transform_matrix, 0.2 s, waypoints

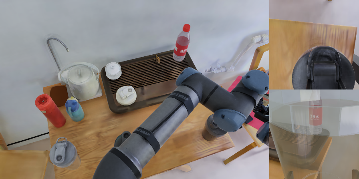R 310 -610 202, 89 31 -34, 33 -94 0, 78. L 276 -448 162, 0 0 -100, -99 -10 0, 34. Camera 70 -12 1007, 47 -16 -87, -32 -95 0
right matrix: 0.319 0.334 0.887 0.310 0.111 -0.943 0.314 -0.610 0.941 -0.002 -0.338 0.202; gripper: 0.078
left matrix: 0.104 -0.995 0.000 0.276 -0.995 -0.104 0.002 -0.448 -0.002 0.000 -1.000 0.162; gripper: 0.034

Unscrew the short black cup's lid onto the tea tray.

right matrix: 0.320 0.333 0.887 0.310 0.109 -0.943 0.315 -0.611 0.941 -0.004 -0.338 0.202; gripper: 0.038
left matrix: 0.153 -0.988 -0.004 0.288 -0.988 -0.153 0.003 -0.413 -0.004 0.003 -1.000 0.209; gripper: 0.000
